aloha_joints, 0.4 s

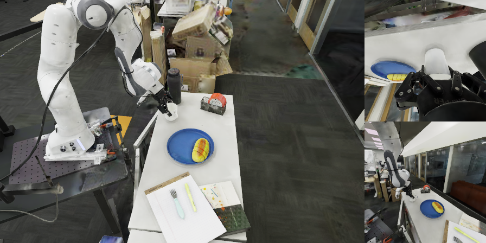R joints 9 23 0 -137 -104 157 144, 506 51 61, 45 -31 -84, 59 81 2, 71. Camera 164 -906 928, 29 67 -68, 92 -39 0
[0.149, 0.403, 0.000, -2.393, -1.824, 2.738, 2.515, 0.81]

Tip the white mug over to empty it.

[-0.080, 0.336, 0.093, -2.425, -0.973, 2.926, 1.772, 0.35]
